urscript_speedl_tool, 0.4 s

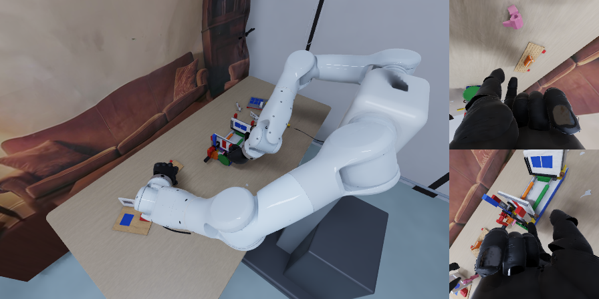R 74 702 627, 31 60 74, 81 -57 12, 44, tips 0 -123 193, 2 -175 196, -6 -136 119, 4 -135 105, 26 -135 103. L -214 735 487, 34 91 24, -31 -13 94, 24, tips 17 136 190, 19 170 187, -2 143 106, 14 142 90, 40 133 86. Camera 843, 0 75 67, 100 0 0

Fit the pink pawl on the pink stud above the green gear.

speedl(in_tool([0.000, 0.000, 0.000, 0.00, 0.00, 0.00]), a=5) # right
rq_move(127) # right
set_thumb([0.000, 0.000, 0.000]) # right
set_index([0.000, 0.000, 0.000]) # right
set_middle([0.000, 0.000, 0.000]) # right
set_ring([0.000, 0.000, 0.000]) # right
set_little([0.000, 0.000, 0.000]) # right
speedl(in_tool([0.081, -0.057, -0.011, 0.22, 0.53, 0.18]), a=5) # left
rq_move(185) # left
set_thumb([0.000, 0.000, 0.000]) # left
set_index([0.000, 0.000, 0.000]) # left
set_middle([0.000, 0.000, 0.000]) # left
set_ring([0.000, 0.000, 0.000]) # left
set_little([0.000, 0.000, 0.000]) # left
